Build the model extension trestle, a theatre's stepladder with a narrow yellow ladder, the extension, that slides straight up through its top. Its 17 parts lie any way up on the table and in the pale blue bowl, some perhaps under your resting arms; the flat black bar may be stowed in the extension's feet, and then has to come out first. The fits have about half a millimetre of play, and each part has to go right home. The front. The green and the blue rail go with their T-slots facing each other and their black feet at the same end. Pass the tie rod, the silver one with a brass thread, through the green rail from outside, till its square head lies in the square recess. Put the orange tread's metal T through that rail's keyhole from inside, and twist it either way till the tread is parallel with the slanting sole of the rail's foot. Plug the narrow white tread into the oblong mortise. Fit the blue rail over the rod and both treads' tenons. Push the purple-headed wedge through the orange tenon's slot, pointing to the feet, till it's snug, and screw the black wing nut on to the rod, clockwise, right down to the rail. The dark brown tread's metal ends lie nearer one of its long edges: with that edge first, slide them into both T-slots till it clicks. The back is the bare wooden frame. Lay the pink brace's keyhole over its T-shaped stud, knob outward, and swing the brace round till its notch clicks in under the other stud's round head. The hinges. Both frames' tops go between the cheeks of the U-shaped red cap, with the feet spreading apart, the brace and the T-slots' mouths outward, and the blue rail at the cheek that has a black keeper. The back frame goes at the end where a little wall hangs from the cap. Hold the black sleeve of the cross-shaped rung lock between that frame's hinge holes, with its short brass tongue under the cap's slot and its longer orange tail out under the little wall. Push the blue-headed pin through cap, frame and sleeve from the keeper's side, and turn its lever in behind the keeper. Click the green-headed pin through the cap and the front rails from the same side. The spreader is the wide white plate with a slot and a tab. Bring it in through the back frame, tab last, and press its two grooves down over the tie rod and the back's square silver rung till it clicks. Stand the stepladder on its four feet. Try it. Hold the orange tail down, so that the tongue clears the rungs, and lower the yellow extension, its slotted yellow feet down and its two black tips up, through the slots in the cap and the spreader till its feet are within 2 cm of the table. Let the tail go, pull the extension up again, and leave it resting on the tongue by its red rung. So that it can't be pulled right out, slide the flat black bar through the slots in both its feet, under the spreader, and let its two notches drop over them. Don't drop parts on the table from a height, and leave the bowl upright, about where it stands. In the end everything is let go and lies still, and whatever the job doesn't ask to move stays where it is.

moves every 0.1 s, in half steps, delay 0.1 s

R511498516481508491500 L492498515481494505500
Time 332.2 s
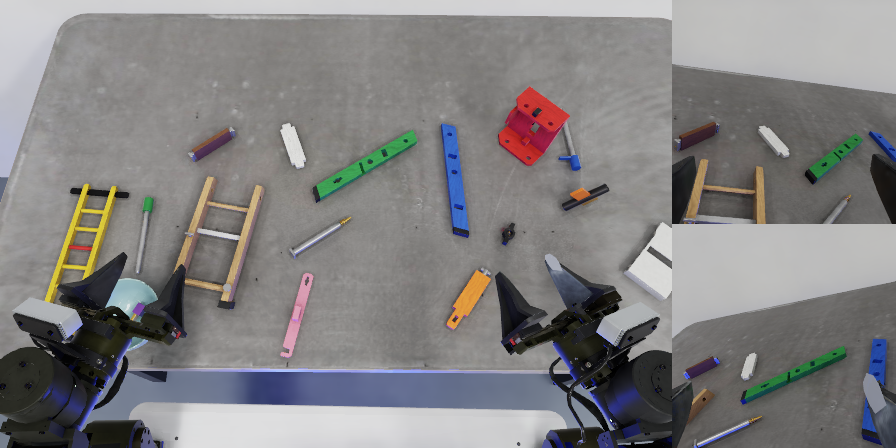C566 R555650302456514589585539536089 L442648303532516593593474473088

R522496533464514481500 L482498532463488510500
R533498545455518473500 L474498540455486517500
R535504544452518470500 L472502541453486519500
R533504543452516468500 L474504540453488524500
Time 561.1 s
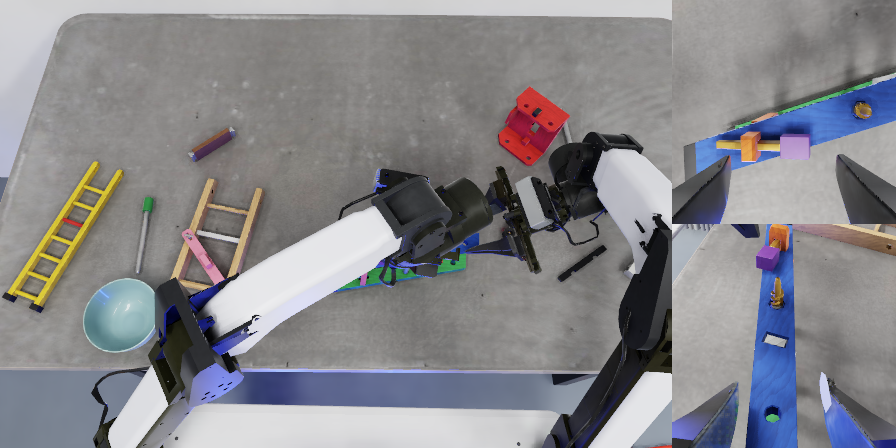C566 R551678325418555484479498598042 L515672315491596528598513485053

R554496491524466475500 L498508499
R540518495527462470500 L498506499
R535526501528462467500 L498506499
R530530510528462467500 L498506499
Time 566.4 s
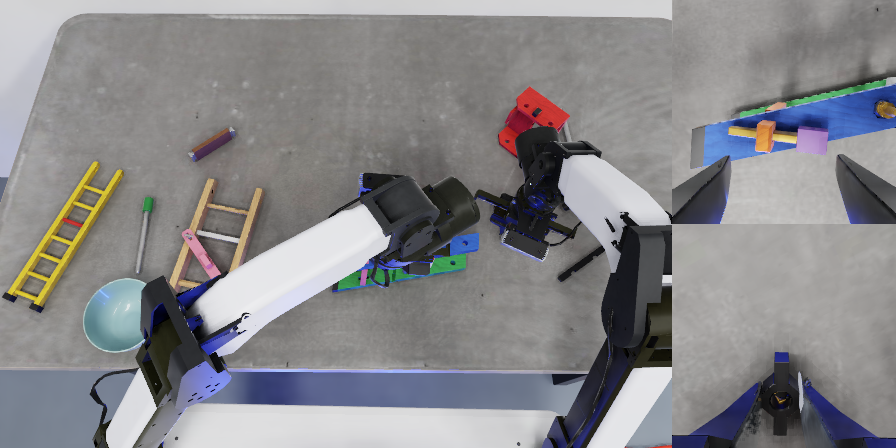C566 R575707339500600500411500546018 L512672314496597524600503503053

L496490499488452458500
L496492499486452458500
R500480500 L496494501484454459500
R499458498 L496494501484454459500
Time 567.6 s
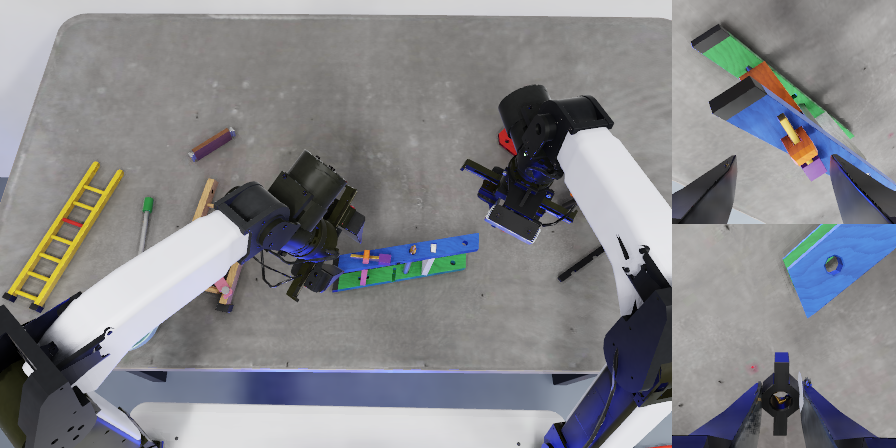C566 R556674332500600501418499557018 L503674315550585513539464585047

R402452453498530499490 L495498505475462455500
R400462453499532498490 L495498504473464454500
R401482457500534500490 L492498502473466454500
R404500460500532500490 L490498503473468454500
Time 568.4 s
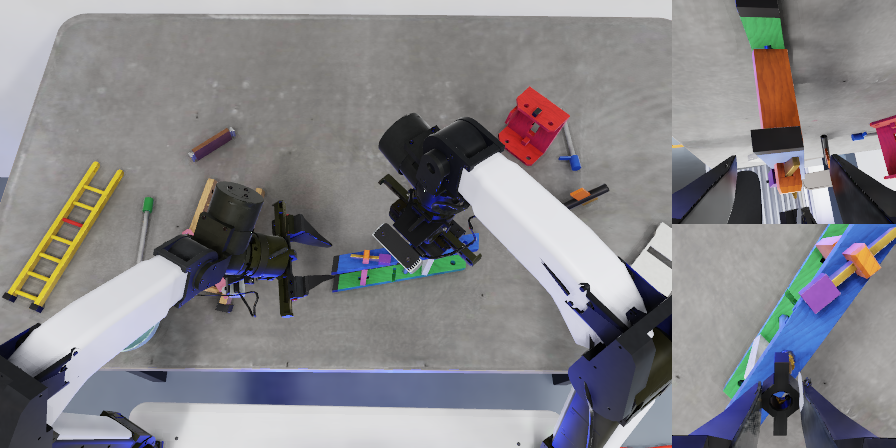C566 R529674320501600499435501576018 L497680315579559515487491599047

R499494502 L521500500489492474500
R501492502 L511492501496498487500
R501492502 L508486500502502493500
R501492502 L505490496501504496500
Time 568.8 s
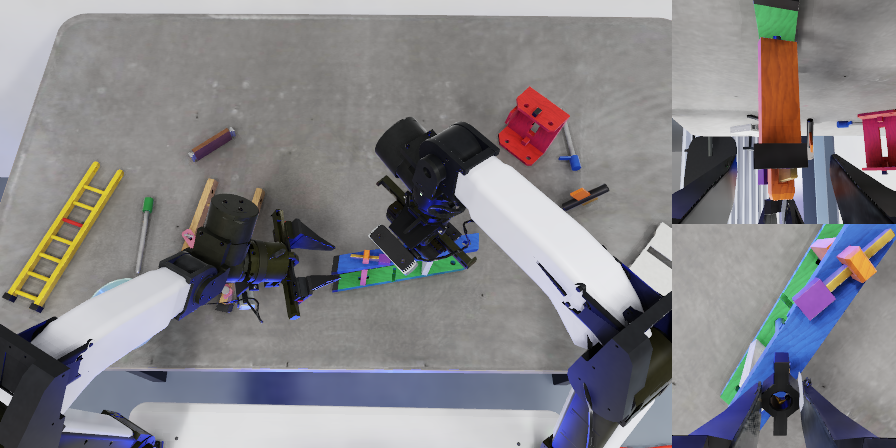C566 R528675320500600500435500576018 L499682316583553516482498598047

R501492502 L506488498501504496500
R501492502 L506490498
R500492500 L506490498
R500492500 L504488499503504495500
R500494500 L504488499503504495500
R500494500 L506488498
R500496500 L506488498
R500496500 L506488498
R500494500 L506488498
R500496500 L506490498
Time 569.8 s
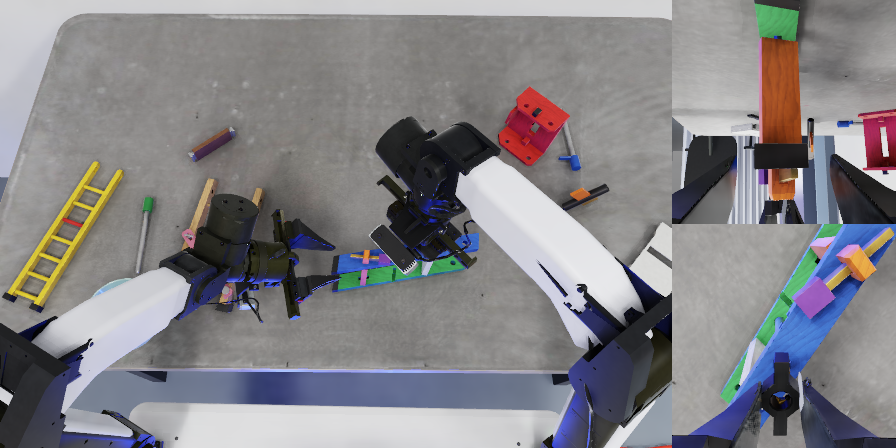C566 R529674320500600500435500576018 L499682316584552516482498598047

R500496500 L504490499
R500494500 L504492499
R498494501 L504492499
R500496500 L504492499
R500496500 L504492499
R500496500 L504492499
R500496500 L504492499
R500496500 L502492499
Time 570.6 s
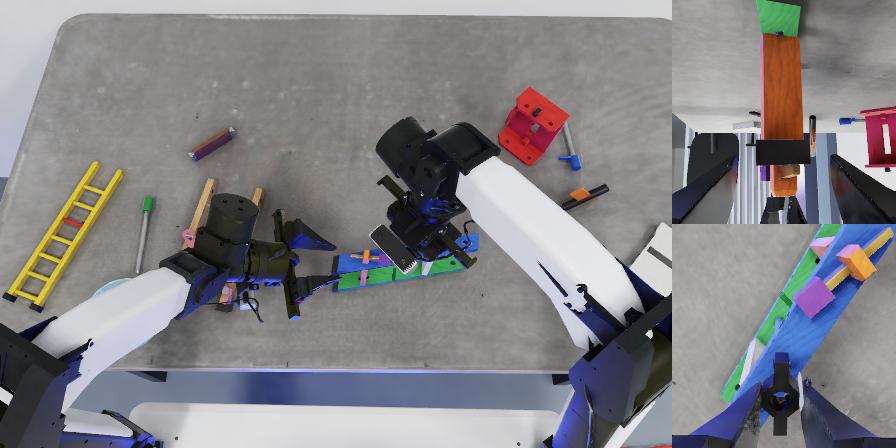C566 R529674320500600500435500576018 L499681315584552515483498599047

L502494499
hold
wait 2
L514502504
L522508506499500498500
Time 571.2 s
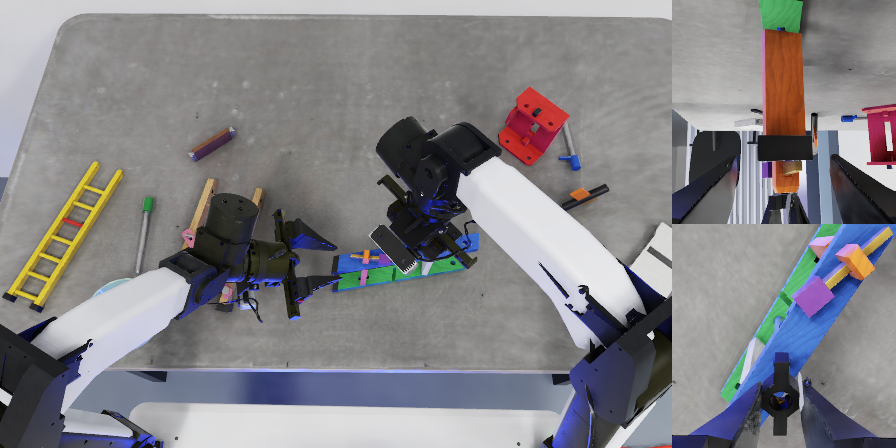C566 R529674320500600501435500576018 L500681315585551515484497599047

L519510507
L515510508
L513510509
L512512507
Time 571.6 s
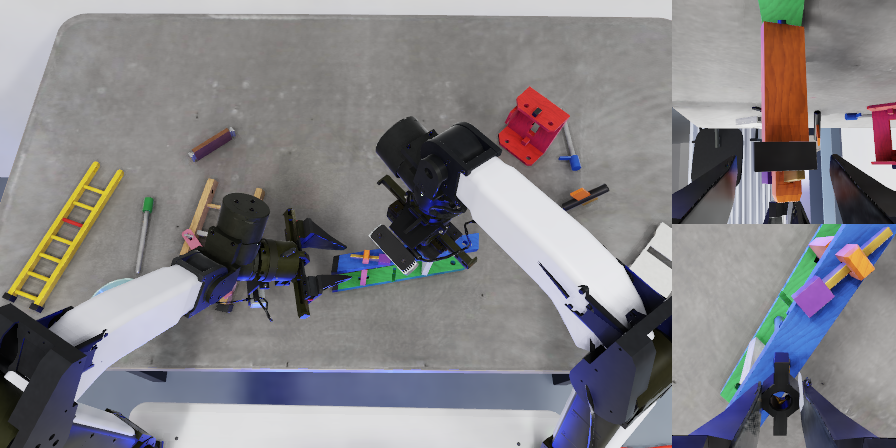C566 R529674320500600501435500576018 L504683316585550514484498599047

L512510507
L508506506
L508508506
L510510506
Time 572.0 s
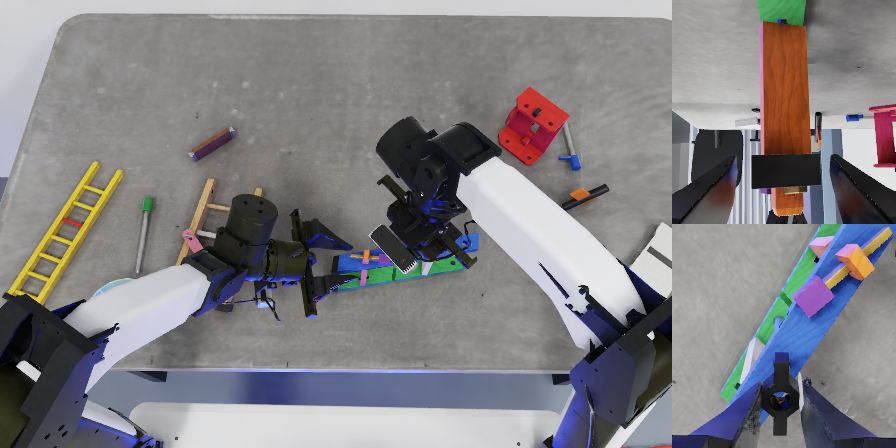C566 R529674320500600501435500576018 L506684316585550514484498599047

L507510504
L504506505
L499504504
L499504504499498502460
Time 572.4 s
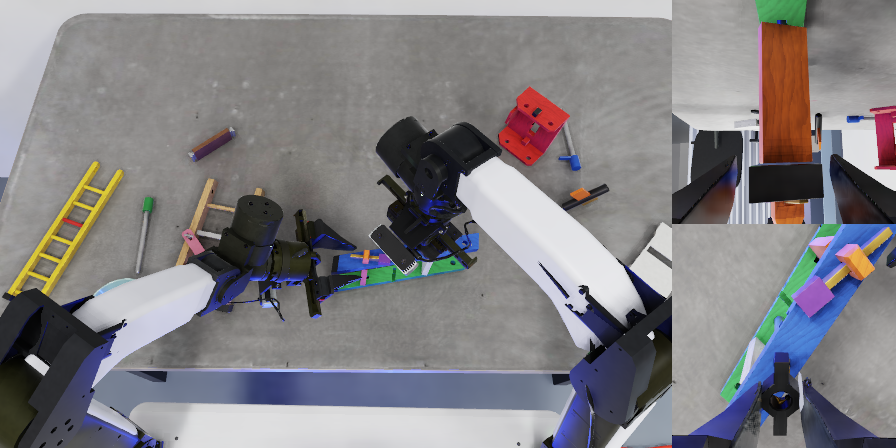C566 R529674320500600501435500576018 L507684317585550515484498599040

L499504502499498502460
L499504502499498502467
L498506501498498501475
L498506501499498502475
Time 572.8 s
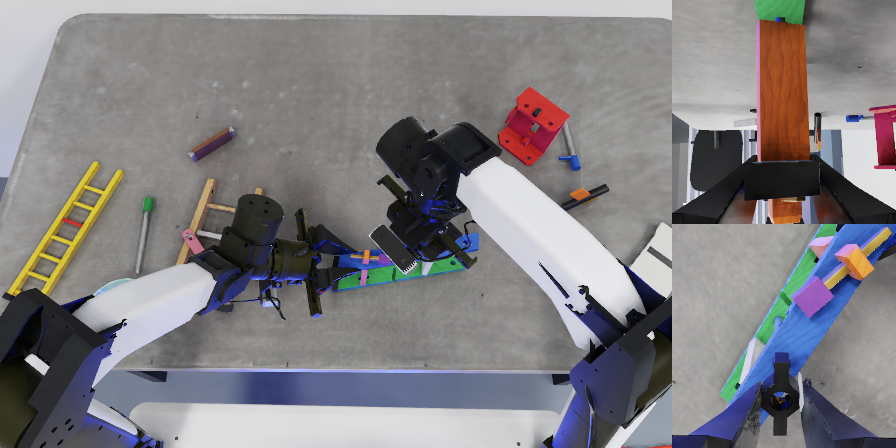C566 R529674320500600501435500576018 L507684317585550515484498599026

L498506501501498502475
L496506501
L497506503
L496506501
L496506501
L496506501
L496506501
L496506501
L497504503
L498504501
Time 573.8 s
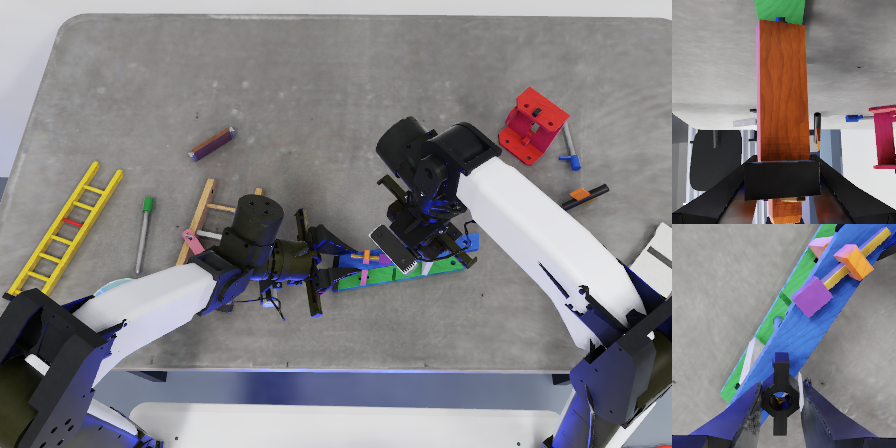C566 R529674320500600501435500576018 L507684317585550515484498599026

L498504501
L498504501
L498504501
L498504501
L498504501
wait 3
R499502502496500501490
R497504503492500500490
R498506501492500502490
R499506498
R499506498
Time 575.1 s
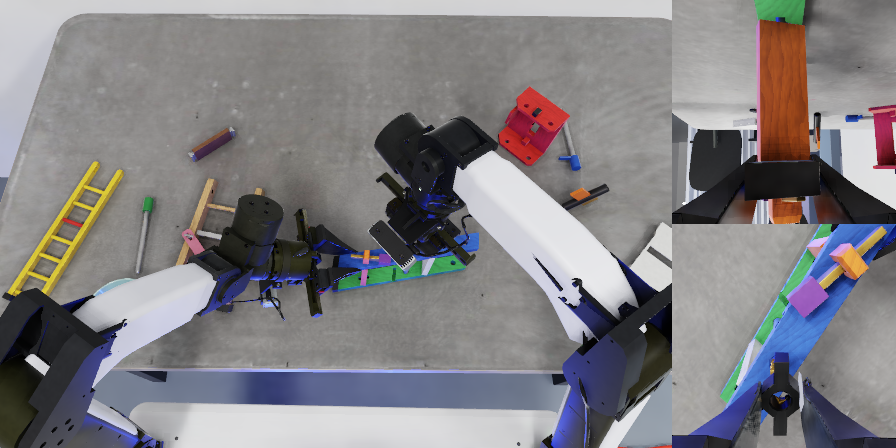C566 R528674321500600498436501577018 L507684317585550515484498599026

R499510498
R500512500
R498512501
R498514501
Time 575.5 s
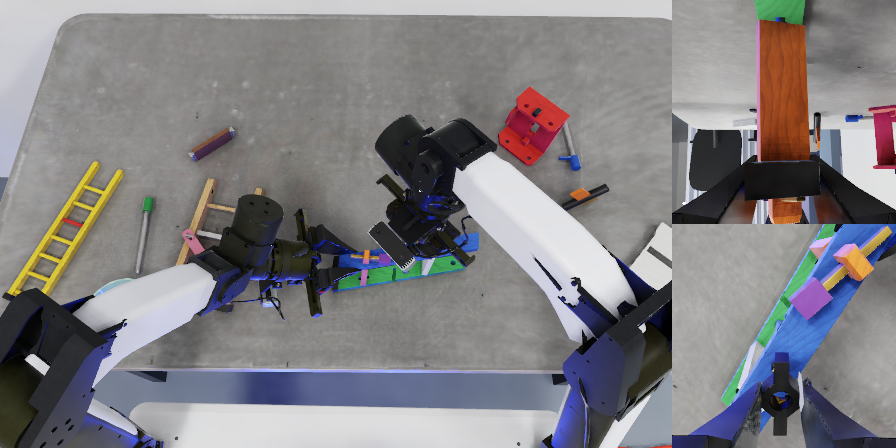C566 R528676321500600498436502577018 L507684317585550515484498599026

R498516501
R498516501
R498518501
R500516500
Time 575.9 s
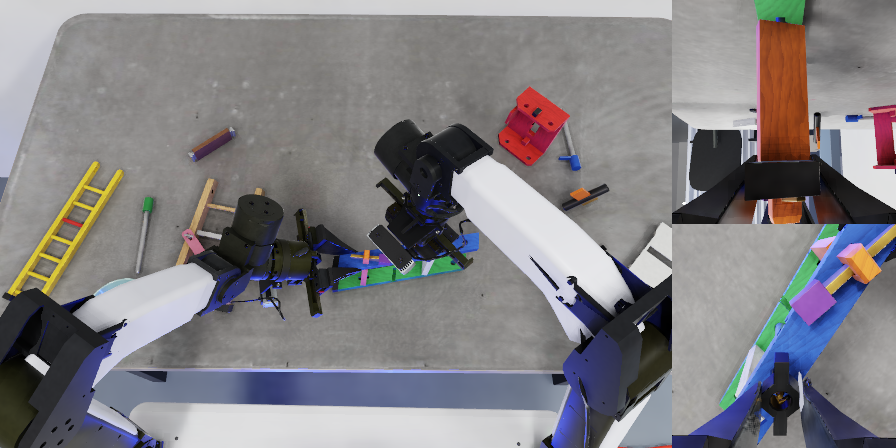C566 R528678321500600497436502577018 L507684317585550515484498599026

R500510500
R500506500
hold
R500504500
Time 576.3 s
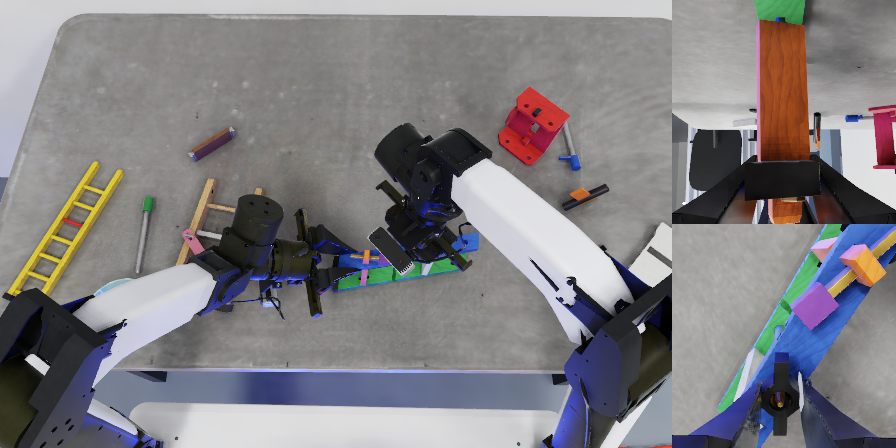C566 R528679321500600498436501577018 L507684317585550515484498599026

hold
hold
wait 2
R500502500499532498490
R500502500499566498490
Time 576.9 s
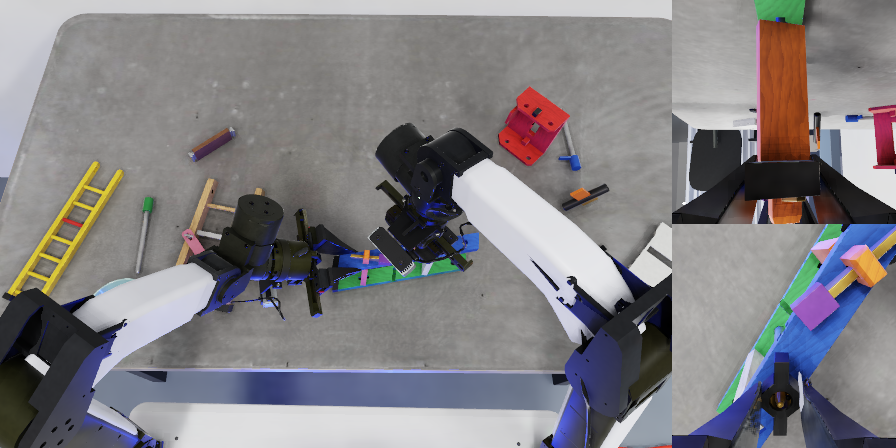C566 R528679321499600498439501579018 L507684317585550515484498599026

R500502500499590496490
R500504500499596496490
R500504500499596496490
R501504502499596496490
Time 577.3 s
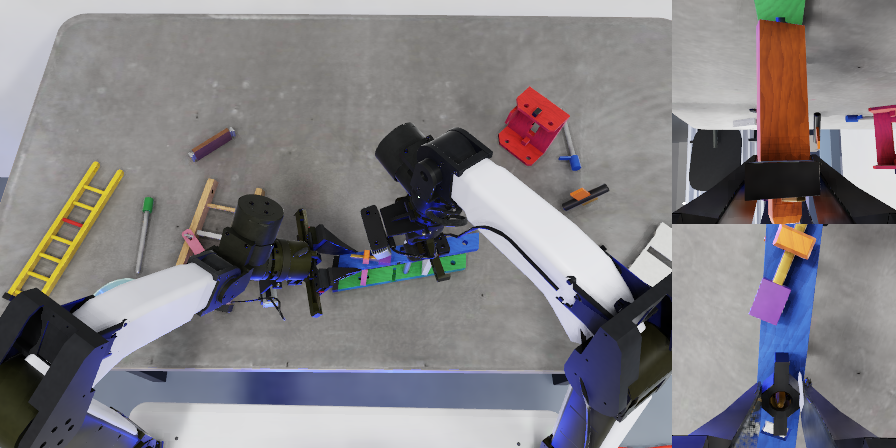C566 R528679320499600497498503600019 L507684317585550515484498599026

R501504502499598496490
R501504502499598496490
R501504502499598496490
R501504502499598496490
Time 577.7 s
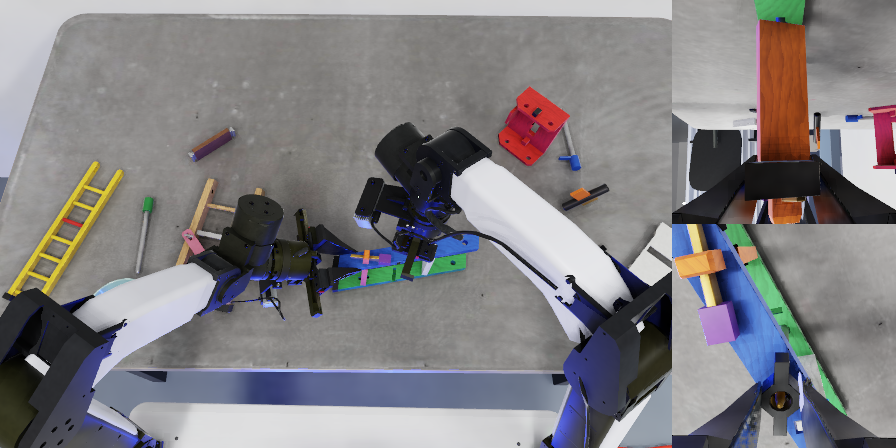C566 R528679319499600497554503584019 L507684317585550515484498599026

R501504502499598496490
R501506502499598498490
R501506502499598498490
R501506502499598496490
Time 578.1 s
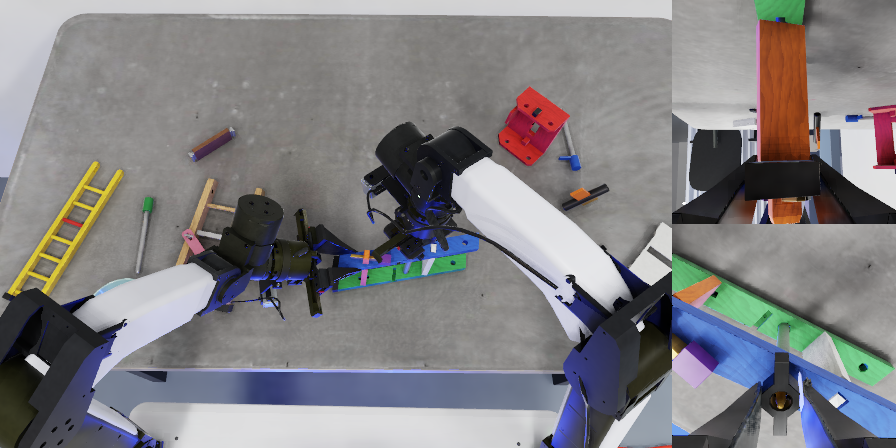C566 R527680319498600497592503540019 L507684317585550515484498599026

R501506502499596496490
R501506502499596496490
R501506502499598496490
R501506504499598496490
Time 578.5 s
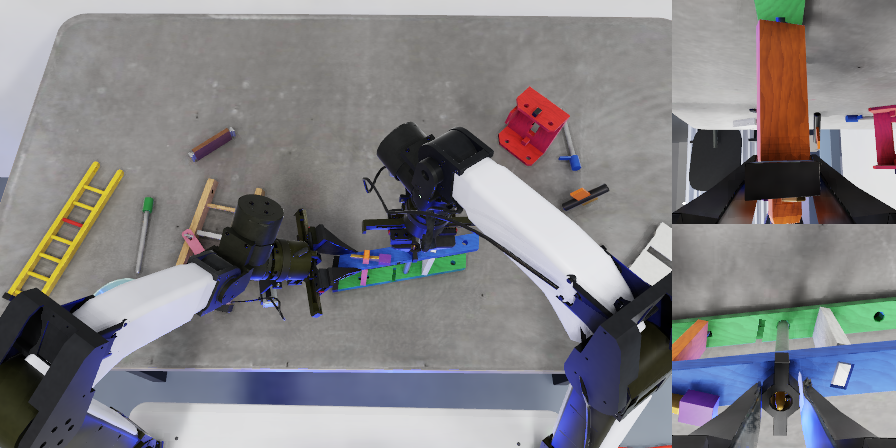C566 R526680319498600497599502490019 L507684317585550515484498599026

R501506504499598496490
R502506501499598496490
R502506501501598496490
R503506503498596494490
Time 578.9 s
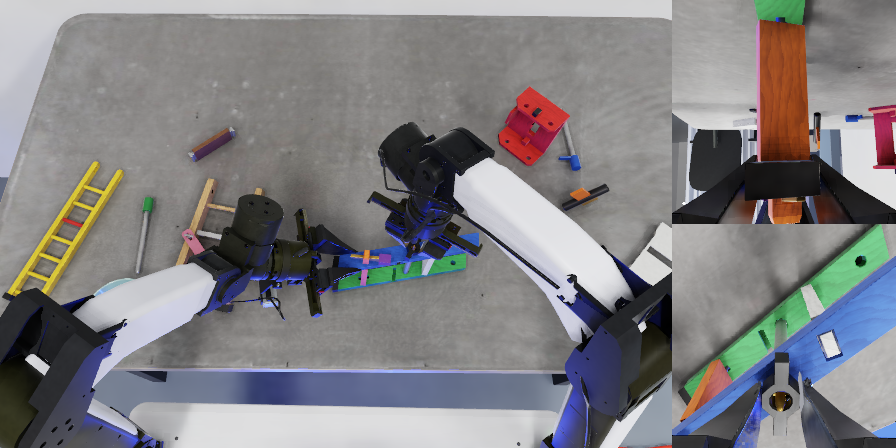C566 R526680320497600497572500431019 L507684317585550515484498599026

R503506503498596494490
R502506501498598494490
R502506501498598494490
R502506501498598494490
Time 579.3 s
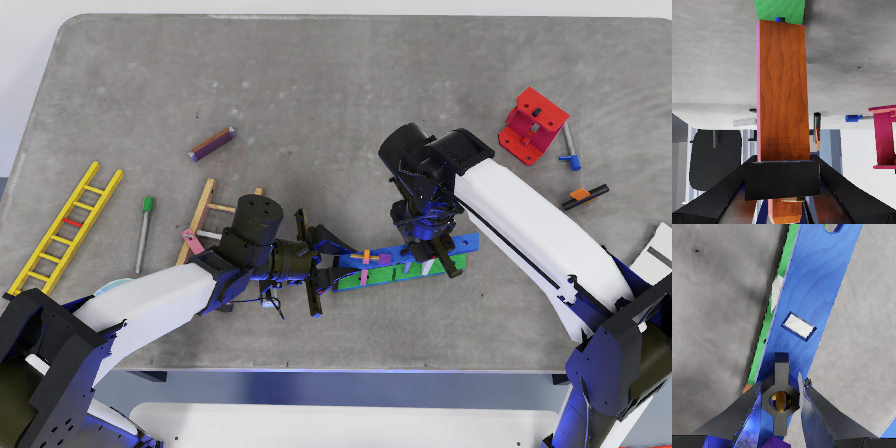C566 R526680321497600497521498402019 L507684317585550515484498599026

R502506501498596494490
R502506501501596496490
R502506501501598496490
R502506501498598494490
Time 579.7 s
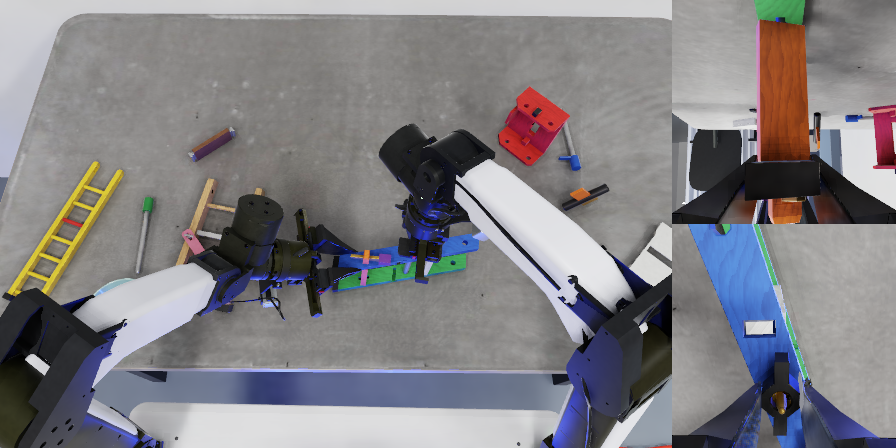C566 R526680322497600498470497405019 L507684317585550515484498599026

R502506501498598494490
R502506501498596494490
R502506499499562496490
R502504499501528496490
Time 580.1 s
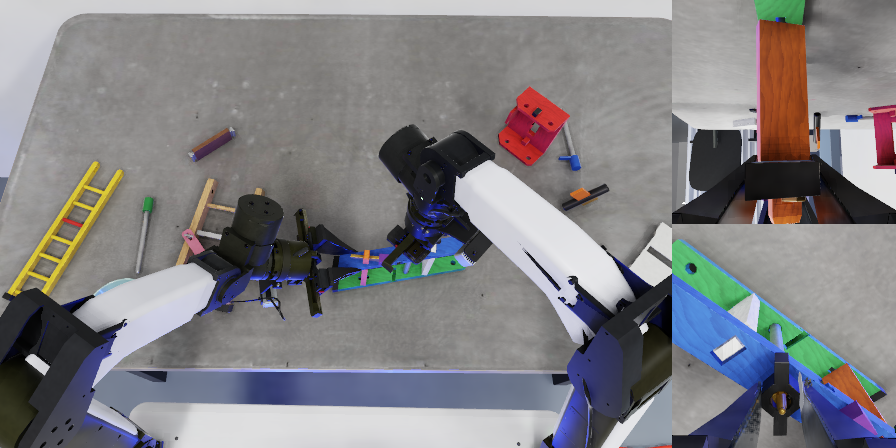C566 R527681322497600498426496433019 L507684317585550515484498599026

R502504499501508496490
R502504499
R502504501
R502504501
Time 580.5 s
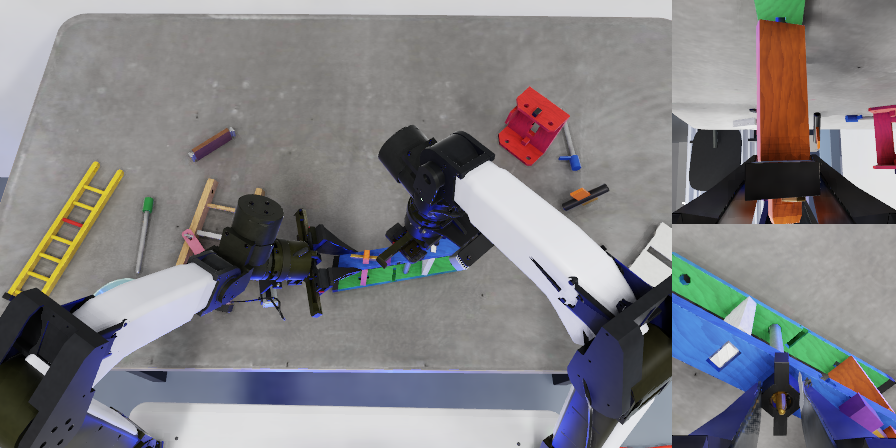C566 R527681322498600498424497435019 L507684317585550515484498599026

R502504499
R502504499
R502504501
R502504501
R502504501
R502504499
R502504499
R502504501
R502504501
R502504499
R502504499499502498519
R502504501499502498519
R502504499499500498516
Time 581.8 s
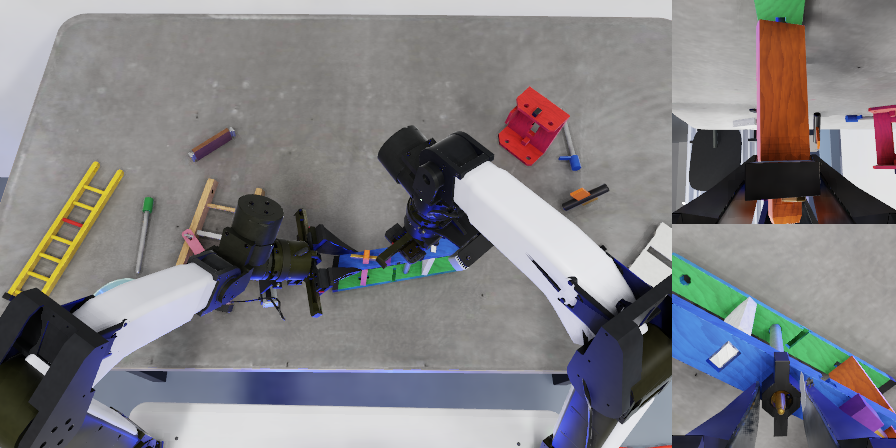C566 R527682322498600497424497436035 L507684317585550515484498599026

hold
hold
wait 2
R502482501
R502466501
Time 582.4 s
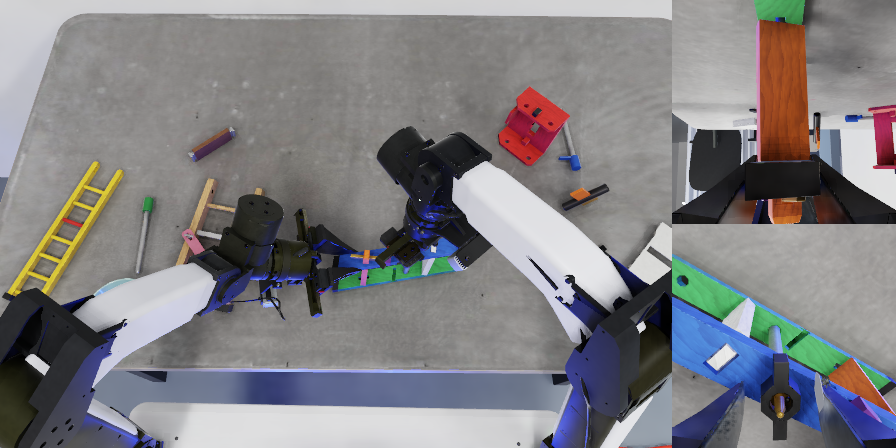C566 R527680322498600498424497436036 L507684317585550515484498599026

R502472499
R503490497
R503498497499456498500
R502498499502410499500
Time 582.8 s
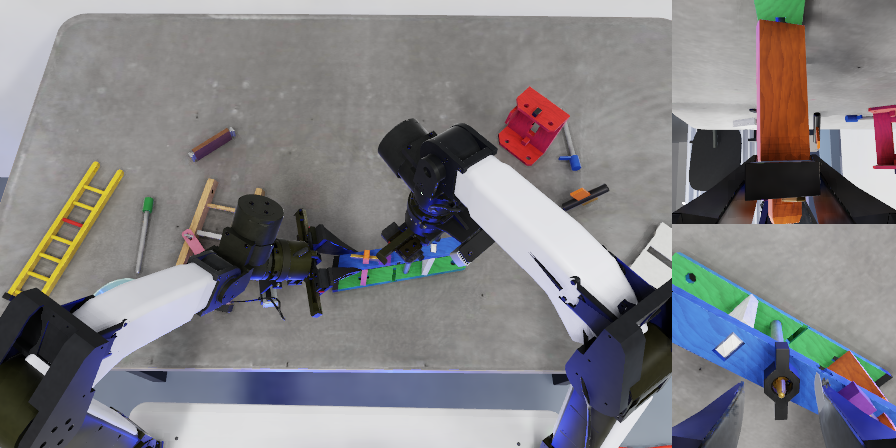C566 R527678322498600498434497425036 L507684317585550515484498599026

R500498500502382501500
R500498500502374501500
R500498500502374501500
R500498500502372501500
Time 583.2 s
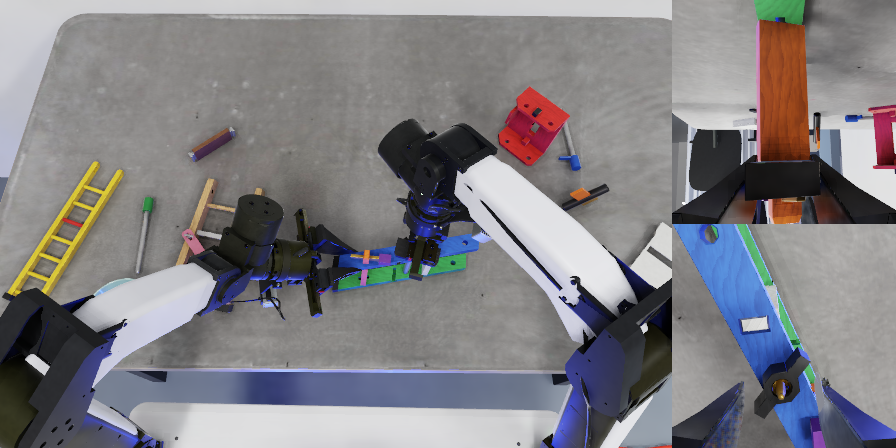C566 R526678321498600497503498400036 L507684317585550515484498599026

R501498502502372501500
R501498502502372501500
R501498502502372501500
R501498502502372501500
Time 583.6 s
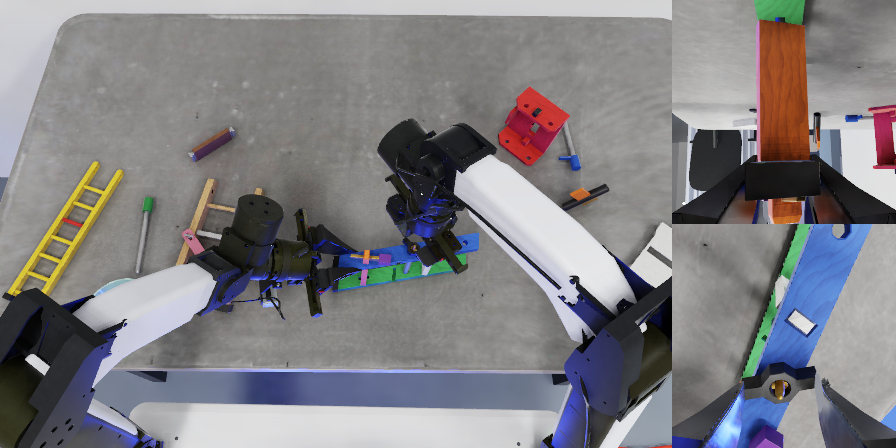C566 R526678320498600497573499431036 L507684317585550515484498599026

R501498504502372501500
R499496504503372503500
R499496504503372503500
R499496504503372503500
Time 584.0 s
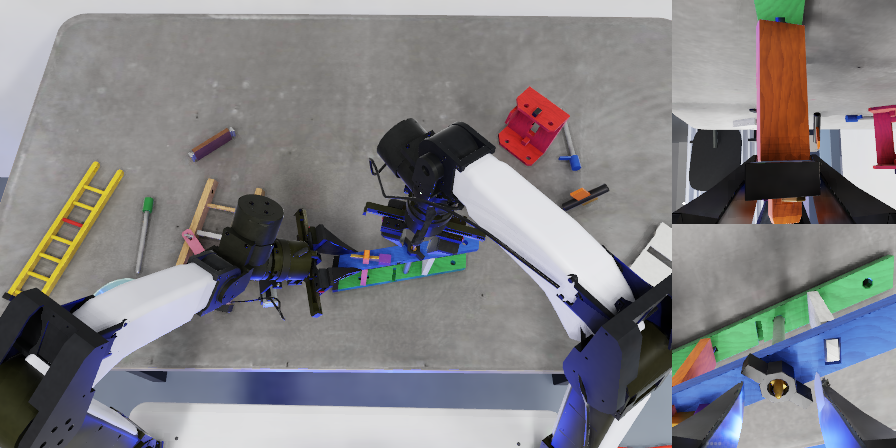C566 R527678319499600496600501503036 L507684317585550515484498599026

R497498505503372503500
R497498505503372503500
R497498505503416503500
R497496505502462501500
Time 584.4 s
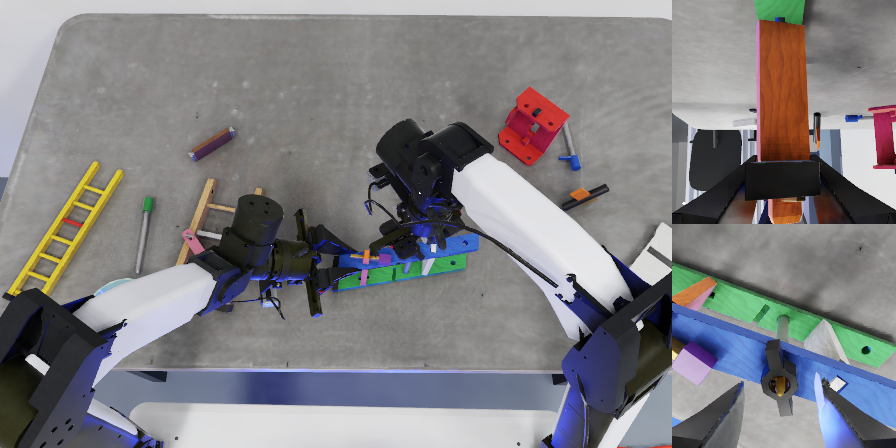C566 R528678319500600495579503561036 L507684317585550515484498599026

R495504505504488501500
R495510505506494500500
R495516505506496498500
R495514505506496500500
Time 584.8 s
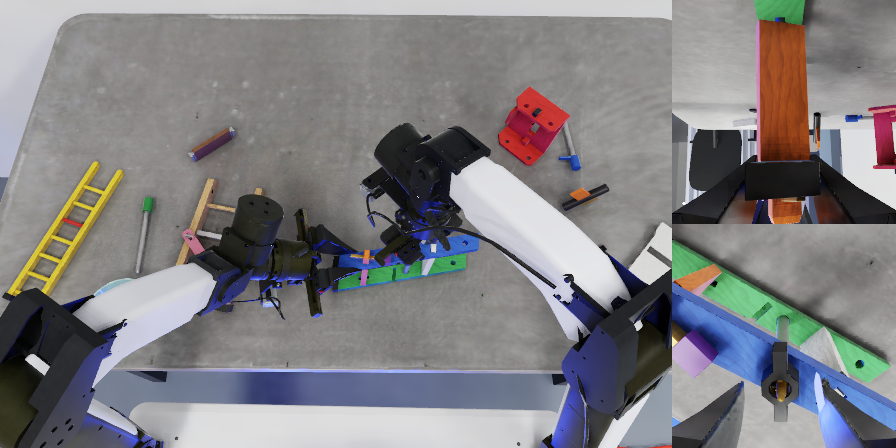C566 R528680318501600496577501564036 L507684317585550515484498599026

R495508505
R496500507
R494496508504500501464
R495496505504500501464
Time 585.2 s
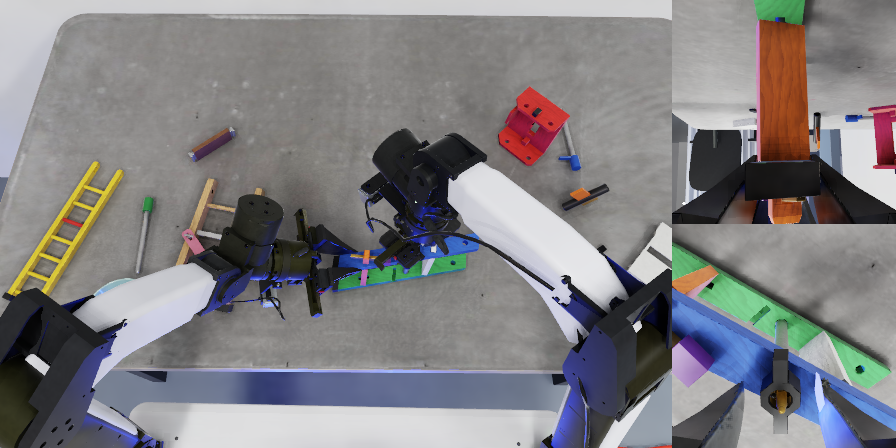C566 R528682318502600497577501564023 L507684317585550515484498599026

R495496505502500501478
R495496505502500501483
R495496505502500501483
R495496505502500501483
R495496505502520501490
R495496505502542501490
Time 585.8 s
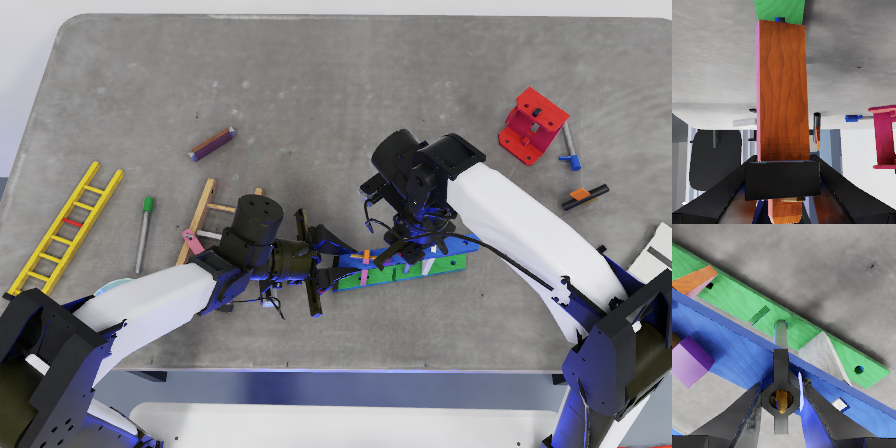C566 R528681318502600497578500562018 L507684317585550515484498599026

R495498505504558501490
R497498505504562501490
R498498507504562501490
R498498507504562501490
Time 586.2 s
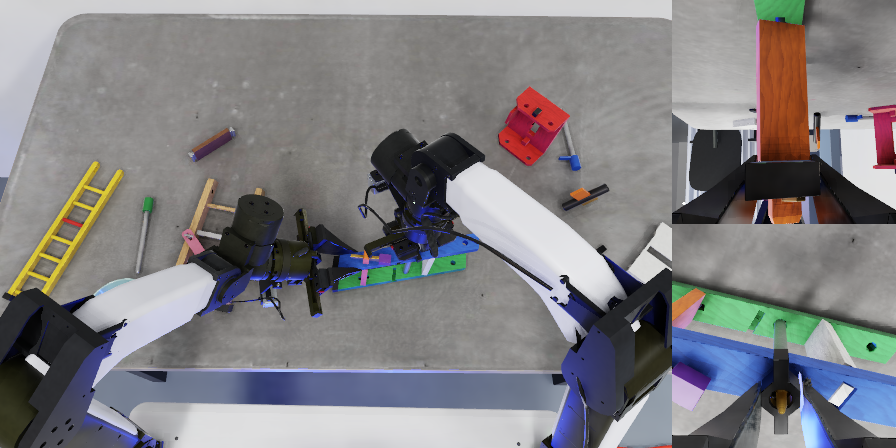C566 R527682318502600497595499531018 L507684317585550515484498599026

R498498507505562503490
R498498507504564501490
R500498506504566501490
R500500500500500500490
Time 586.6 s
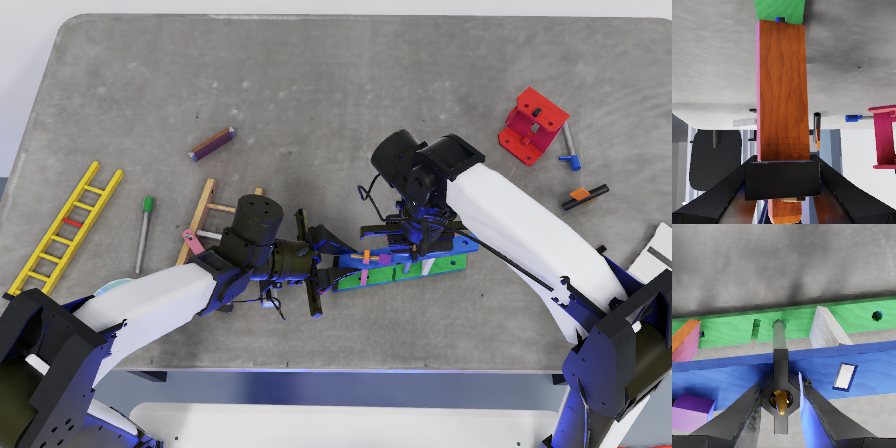C566 R526682318501600497600499496019 L507684317585550515484498599026

R500500500500500500490
hold
R500500500500506500490
hold
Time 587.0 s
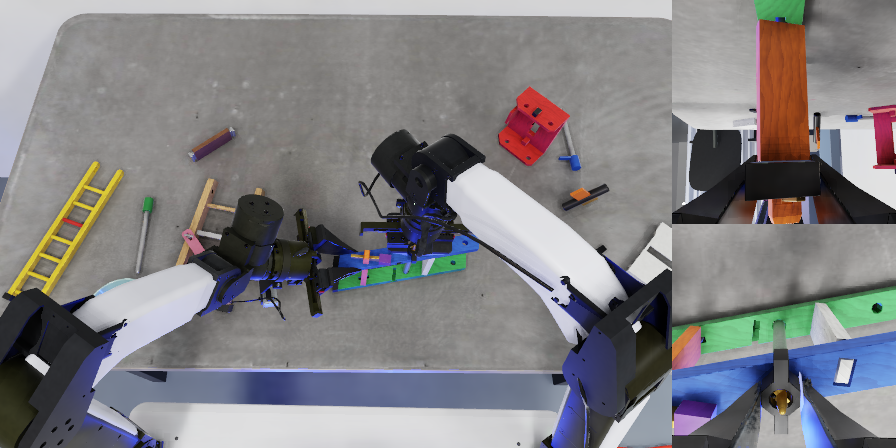C566 R526682318501600497600499497019 L507684317585550515484498599026

hold
R501500502500502500518 L500500500500500500517
R501500502500502500518 L500500500500500500517
R501500502500502500515 L499498498499500498514
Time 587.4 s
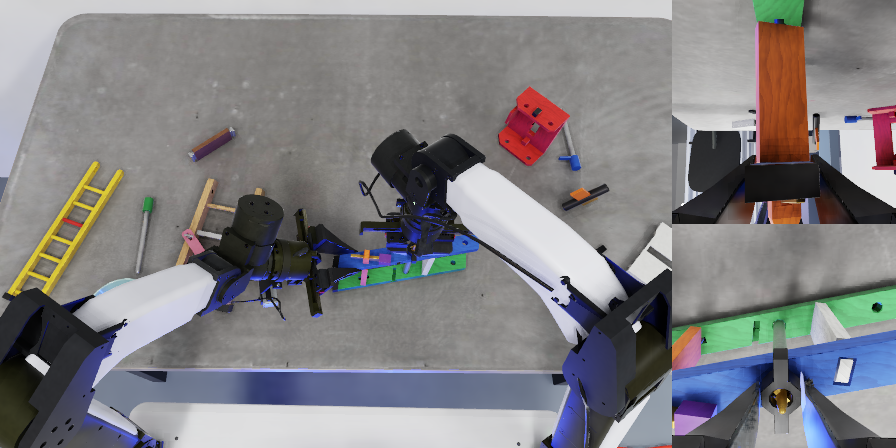C566 R527682318502600497600498497034 L505687318582554518481498598040

L510482493500506492500
L511482495500506492500
L511482495500506492500
L511482495500506492500
R499474502 L487464491500506492500
R499448502 L463448487500506492500
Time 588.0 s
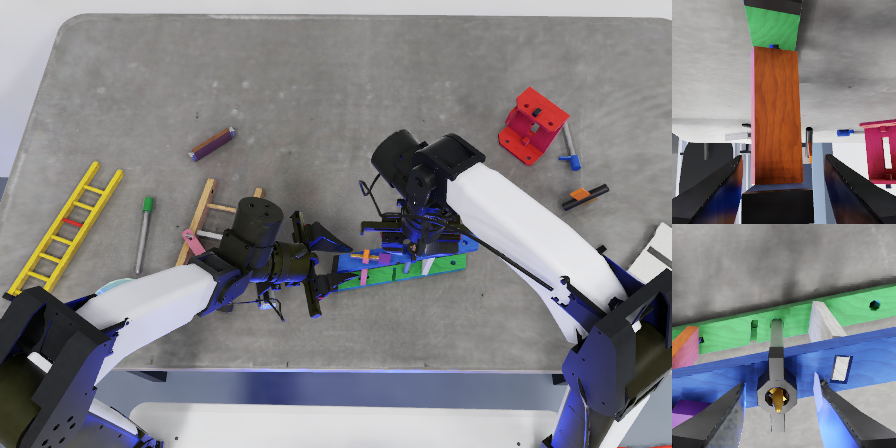C566 R526679319501600497600499496035 L503685318583553518480498598041

R500458500 L443448503501502498500
R503484495 L434460518501498502500
R503498495 L430476553498490509500
L432482577499486511500
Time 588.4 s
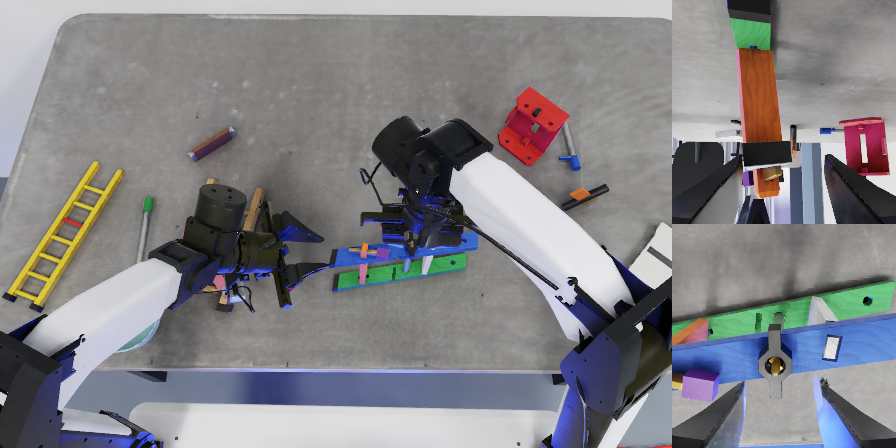C566 R526675319501600497600499496035 L489680325578558523473498596041

L433492589499484513493
L432496592497482513493
L432496592497484513491
L430496590496484514495
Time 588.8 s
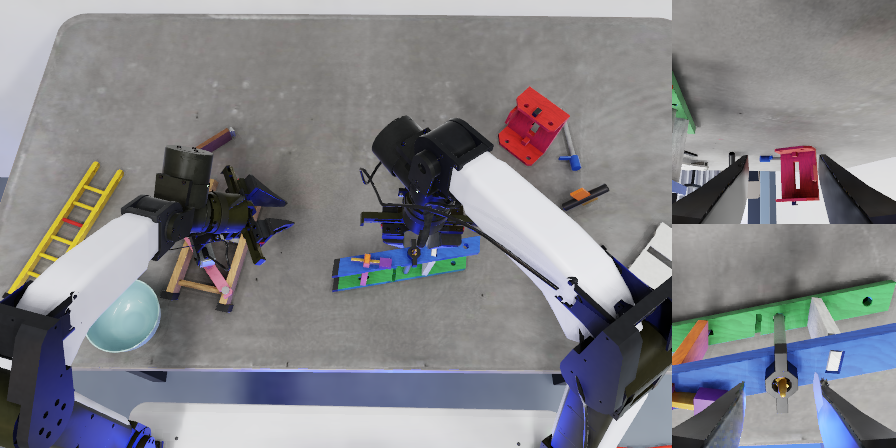C566 R526675319501600497600499496035 L476682341568566530462497592033

L427498587494484514500
L424500585494484514500
L421504582494486514500
L421504580493486512500
